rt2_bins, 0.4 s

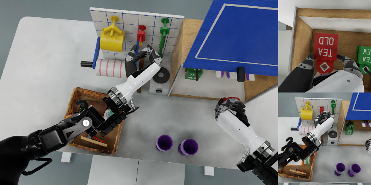R 398 -268 124, 90 -16 -42, 12 99 -11, 45, tips -3 134 203, -1 181 211, -20 118 166, -41 124 160, -62 131 156. L 502 30 216, 98 16 -7, 16 -99 -2, 30, tips 13 119 201, 14 168 216, 27 115 170, 49 119 164, 70 124 158. Camera 176 0 757, 32 3 -95, 13 -99 1

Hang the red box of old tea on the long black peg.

0 133 170 139 126 131 135 255 128 128 128 128 128 128 128 128 128 128 128 128 128 128 128 128 128 128 128 128 128 160 128 128 128 128 128 128 128 128 128 128 128 128 128 128 128
